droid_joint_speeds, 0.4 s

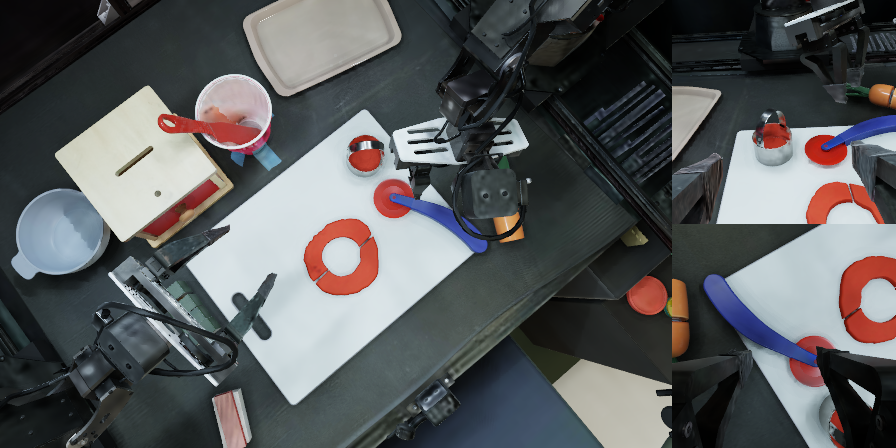R joints 8 -13 48 24 36 -68, -96 -174 94, -29 30 -91, 52 85 11, 46. L joints -16 -11 60 -32 -46 24, -27 65 201, 10 -98 -14, -99 -9 -5, 62. Camera -110 11 693, 10 -9 -99, -63 -78 0

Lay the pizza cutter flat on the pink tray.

[0.12, 0.18, -0.17, -0.24, 0.21, -0.33, 0.27, 0.00, 0.00, 0.00, 0.00, 0.00, 0.00, 0.00]
